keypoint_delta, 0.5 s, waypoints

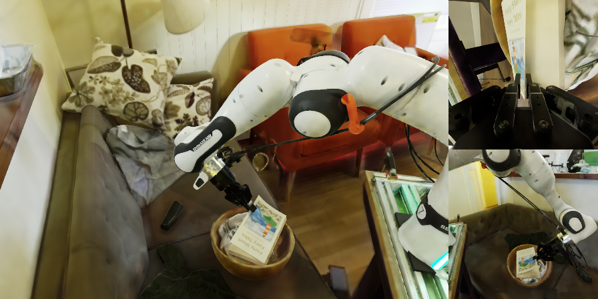R 89 757 655, 68 62 -39, -45 78 45, 8. Camera 678, 0 61 79, 100 0 0

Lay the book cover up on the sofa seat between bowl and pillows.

R472399516498505504505493497
